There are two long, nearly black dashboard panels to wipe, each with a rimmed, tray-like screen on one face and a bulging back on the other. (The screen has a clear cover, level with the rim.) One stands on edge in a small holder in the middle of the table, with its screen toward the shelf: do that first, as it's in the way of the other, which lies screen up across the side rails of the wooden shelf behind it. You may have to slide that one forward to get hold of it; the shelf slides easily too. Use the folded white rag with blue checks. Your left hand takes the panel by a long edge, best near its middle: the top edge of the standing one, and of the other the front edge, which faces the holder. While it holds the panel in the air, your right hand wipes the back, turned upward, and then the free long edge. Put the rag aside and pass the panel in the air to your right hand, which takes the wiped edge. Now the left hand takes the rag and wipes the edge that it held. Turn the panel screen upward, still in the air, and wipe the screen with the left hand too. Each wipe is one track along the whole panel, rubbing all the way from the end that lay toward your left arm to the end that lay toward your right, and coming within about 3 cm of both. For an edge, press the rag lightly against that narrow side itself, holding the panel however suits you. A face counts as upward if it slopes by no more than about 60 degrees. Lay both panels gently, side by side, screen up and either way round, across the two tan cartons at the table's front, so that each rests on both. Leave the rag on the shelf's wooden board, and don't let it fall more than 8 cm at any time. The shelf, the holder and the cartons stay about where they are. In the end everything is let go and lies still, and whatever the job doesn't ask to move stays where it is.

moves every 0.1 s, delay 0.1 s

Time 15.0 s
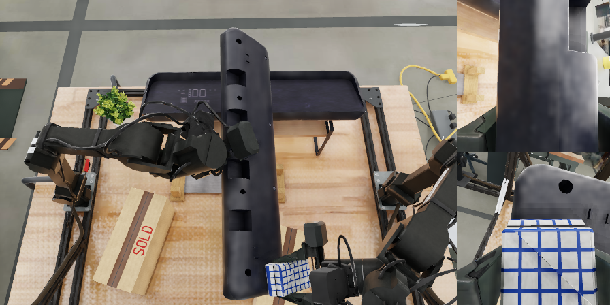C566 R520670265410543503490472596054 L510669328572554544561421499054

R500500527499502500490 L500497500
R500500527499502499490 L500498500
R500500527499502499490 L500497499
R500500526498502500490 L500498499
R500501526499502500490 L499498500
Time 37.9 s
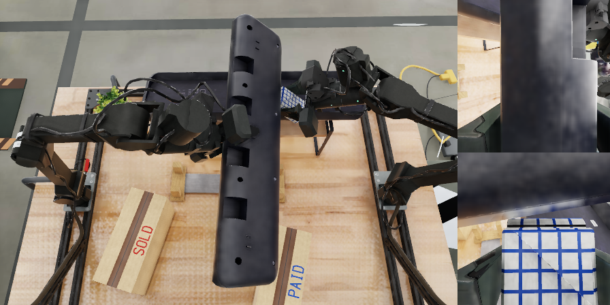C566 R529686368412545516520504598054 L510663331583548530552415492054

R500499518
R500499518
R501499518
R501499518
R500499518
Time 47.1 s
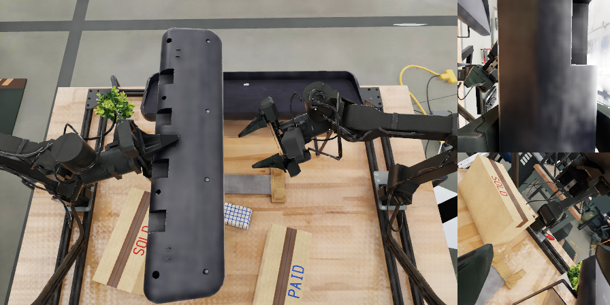C566 R509683334408524470462428558080 L477660325595490528490400498054

R522472506522491519500 L525503500500500497490
R523474504523492518500 L525504500
R524475503523493518500 L525504500500500498490
R521479500522493517500 L523503500
R517482499520494516500 L521503500500500498490
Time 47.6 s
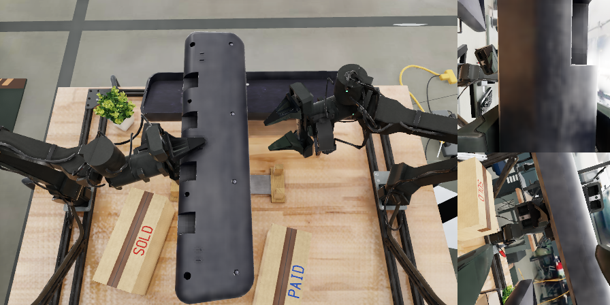C566 R520669336408507461484403520080 L490663325595487528487401498054

R508487496515496512500 L514501501
R500491494510498508500 L509500501
R494495494505499504500 L504500500
R492499496
R494500498
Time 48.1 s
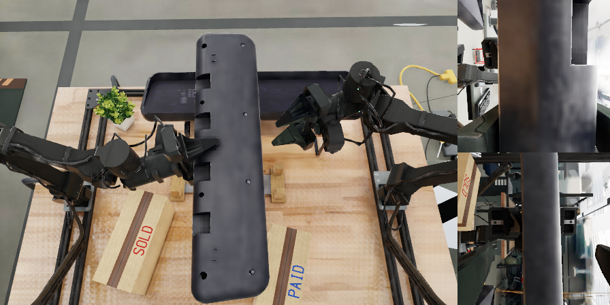C566 R522664333410501456499400500080 L495664326595486529486401498054

R498500500
hold
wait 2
R495498500500500497500
R491496499500499494500
R483495496501499492500
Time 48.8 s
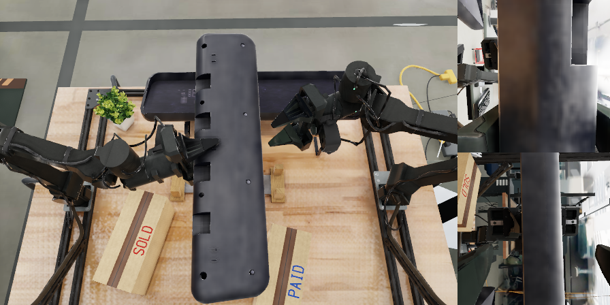C566 R520663333410503456496400501080 L495664326595486529486401498054

R477495495501499492500
R473497492501499494500
R471501491500499497500
R472502490
R474503491
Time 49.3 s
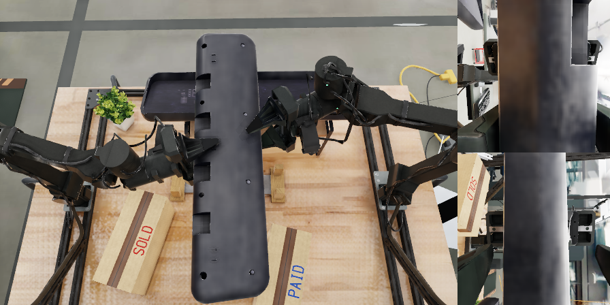C566 R507662329412513454486401499080 L495664326595486529486401498054

R482502493
R487502495
R494500498500501500460
R497500499500501499460
R500498500500500500472 L500501501
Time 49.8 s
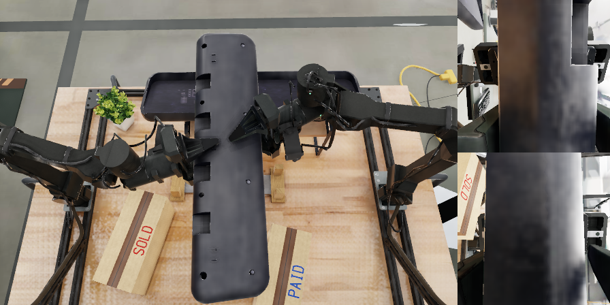C566 R500664326412513455486401499061 L495664326595486529486401498054

R500497500500500500486 L499501500
R500497500500500500486 L500504500
R500495500500500500486 L500505500
R500495500 L500506500
R500494500 L500507500
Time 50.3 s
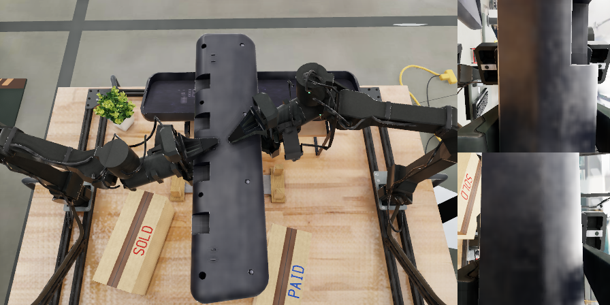C566 R500663326412514455485401499054 L495664326595485529484401499054

R501494500 L501507500
R501494499 L501506500
R501495500 L501505499
R501495500 L501506500
R501496500 L501506500
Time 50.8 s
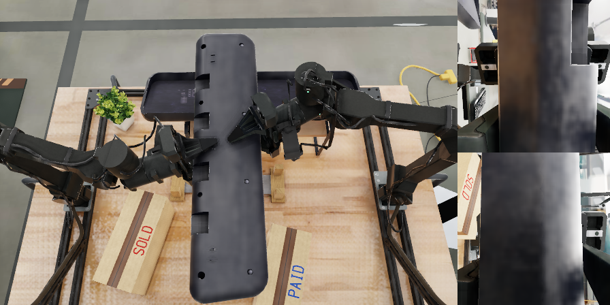C566 R500663326412515455483401499054 L495664326594483528483401499054

R501496500 L501506500
R501495500 L501506500
R501494500 L501506500
R501495500 L501506500
R501495500 L501506500
R501496500 L501506500
R501496500 L501506500
R501495500 L501505500
R501496500 L501506500
R501495500 L501506500
R501495500 L501506500
R502495500 L501505500
R501496500 L501505500
R501495500 L501504500
R501495500 L501505499
R501495500 L501505499
R501495499 L501503500
R501495500 L501504500
R502495499 L501503500
R501496500 L501503500
R501496500 L501503499
R501495500 L500503500
R501495499 L500504500500500501528
R501495500 L501504499500500501528
R501497500500500501487 L501503500500500500521
R501496500500500502487 L501503500
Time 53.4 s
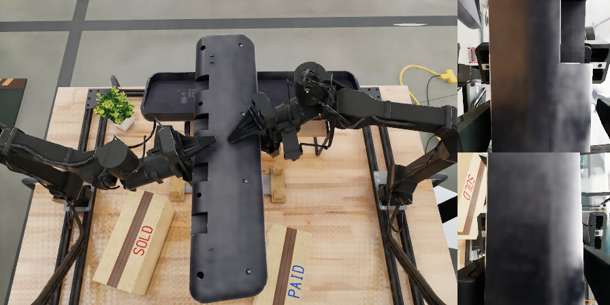C566 R500663326412516455483402500053 L494664326594483528483401499079

R501496499500499501487 L501504500
R501495499 L501505500
R501494500 L501503500
R501495500 L501504500
R501495499 L501503500
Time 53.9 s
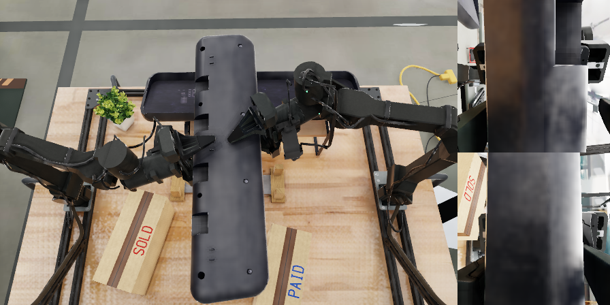C566 R500664326412516455482402500053 L494664326594483529482402499080

R503495500 L497504498
R505494499 L492505497
R515494499501501503490 L480508494
R525493498501500503490 L471509492
R538491498500500503490 L471512489503500504500
R547489499500501504490 L474515488506500505500
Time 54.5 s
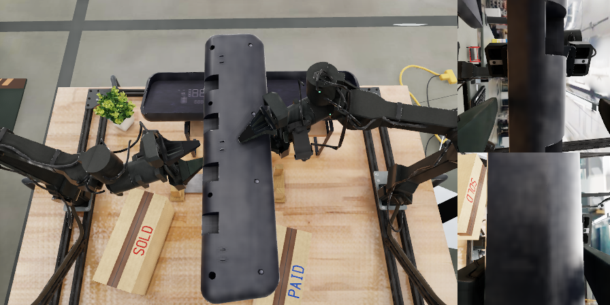C566 R507663326412514455484401500053 L485666323594483528483402499080

R552489497500501504490 L489519488513501510496
R552489497500500504490 L503521489517502513500
R551490497500500504490 L515524490522504516500
R549490497500500504490 L522527490524504518500
R539492498 L524530491525505519500
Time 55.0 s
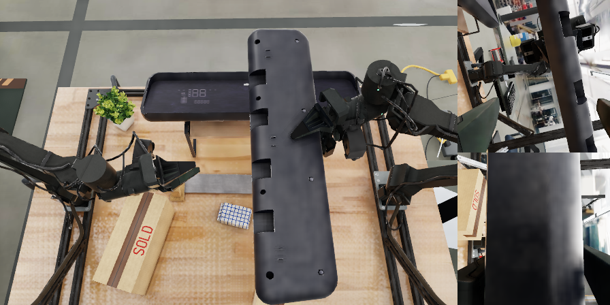C566 R534657325410508456491400501053 L485676317598497520503405468077

R530494498 L523531492525506518500
R517495499 L522534493525508518500
R508497499 L521535493525509519500
R502497500 L519536494524510519500
R501497499 L517538495523511518500
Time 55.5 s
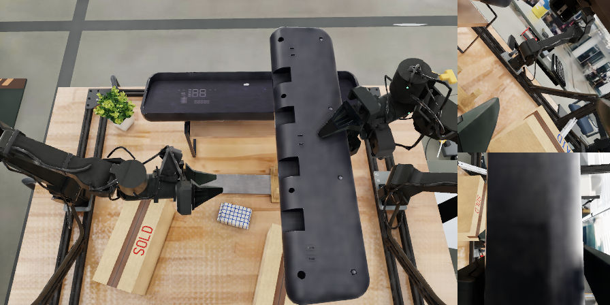C566 R542656325410507456491400502053 L495690314598519511521428434077

R501498499 L515541496522512518500
R501498500 L513541496522513519500
R501497499 L511542497521515519500
R501497499 L509543497520516519500
R501497500 L507545499519517518500
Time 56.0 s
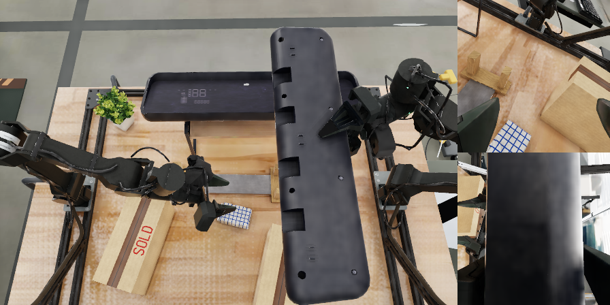C566 R542656325410507456491400502053 L501709312589546501519464409077

R500497500 L505545498517519518500
R500497499 L502546500516520518500
R501497499 L500545499515522518500
R501497500 L498542500512521517500
R501497500 L496538500510519515500
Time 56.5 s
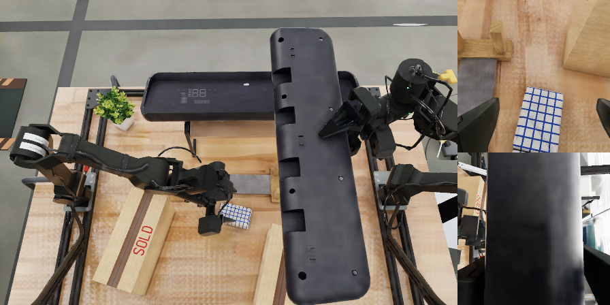C566 R542656325410507456491400502053 L502730312569571489491493401077

R501497499 L496528500506513511500
R501497499 L497520500504509507500
R501497500 L498511501502505504500
R500498500 L498506500
R500497499 L498503500
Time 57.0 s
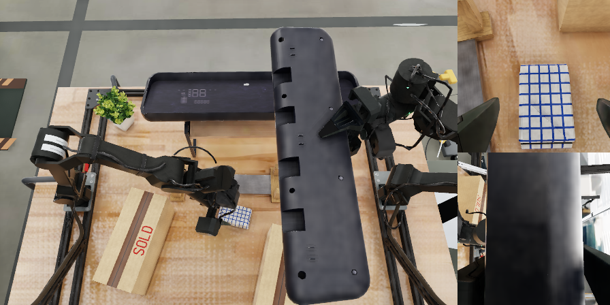C566 R542656325410507456491400502053 L501740312557580483473498404077

R501497499 L498503500
R501497499 L499503501
R501497500 L499503500
R501497500 L498503499
R500498500 L498502500
R501497499 L498503500
R501497499 L499504500
R501497500 L498503500
R501497500 L498503500
R501497500 L498503500
R500497499 L498503500
R500497499 L498504500
R501497500 L498503500
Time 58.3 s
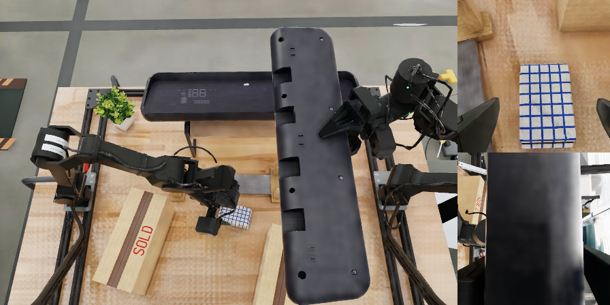C566 R542656325410507456491400502053 L501740312557581483473499404077

R501497500 L498503500
R501497500 L498503500
R501497499 L498503500
R500498499 L498503500
R500498499 L498504500
R501497499 L498503500
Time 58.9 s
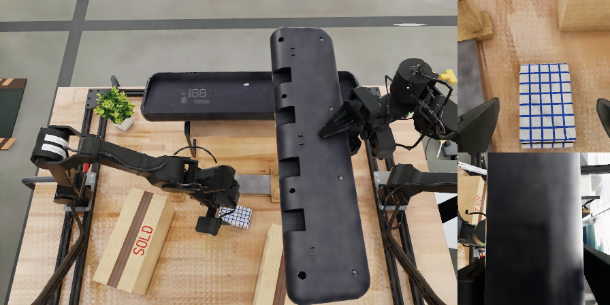C566 R542656325410507456491400502053 L501740312557581483473499404077

R501497500 L499503500
R501497500 L499502500
R501497499 L499502500
R500498499
R501497499 L501505500
R501497500 L503509499500499502500
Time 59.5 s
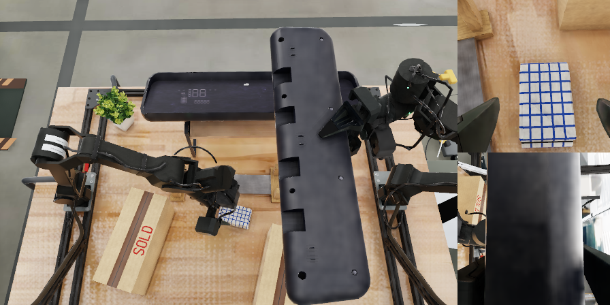C566 R542656325410507456491400502053 L501740312556581483473498404077

R501497500 L507516498501499504500
R500497500 L510521497501499506500
R501497500 L512525497501499507500
R501498499 L512526497501498507500
R500497499 L510521497502498505500
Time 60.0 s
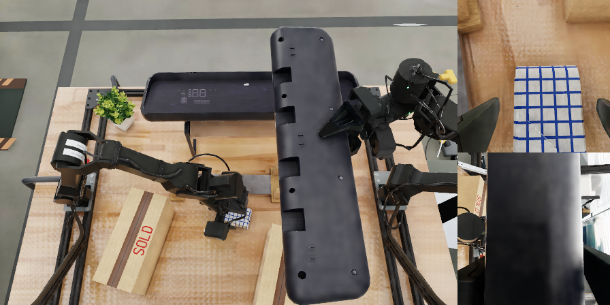C566 R542656325410507456491400502053 L506749311550585485475497403077

R501497499 L507516498501499504500
R501497500 L503510499501500503463
R501497500 L501505501500500501463
R501497499 L500502500500500500476
R501497500 L498503500500500501487
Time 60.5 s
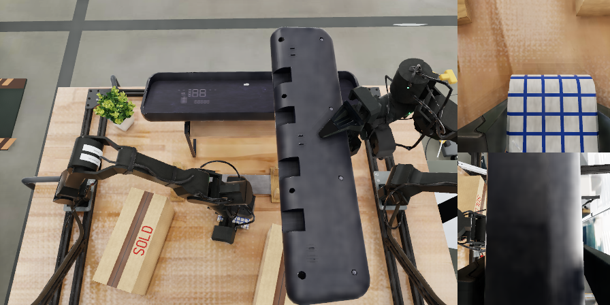C566 R542656325410507456491400502053 L509754310547587486476498403054

R501497499 L499502500500500501487
R501497499 L498502500500500501487
R500498500 L499502500
R500497500 L499502500
R501497500 L499502500
R501497499 L499502500
R500497499 L498502501
R500498499 L499502500
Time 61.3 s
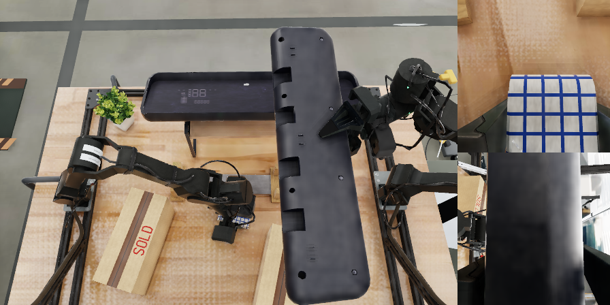C566 R542656325410507456491400502053 L509754310547587486476498403054

R501498500 L499502500
R501497500 L499502500
R501497500 L499502500
R501497500 L499502500
R501497499 L498502500
R501497499 L499502500
R500498499 L499502500
R500497499 L499502501
R501498499 L499502500
